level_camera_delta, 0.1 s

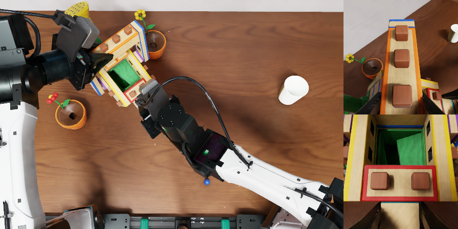R -70 670 282, -60 39 70, 75 -3 66, 32. L -147 535 334, 66 49 56, 65 -1 -76, 31. Camera 901, 0 94 34, 100 0 0

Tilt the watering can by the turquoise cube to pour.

R497489499501499503534 L496504503499499501469
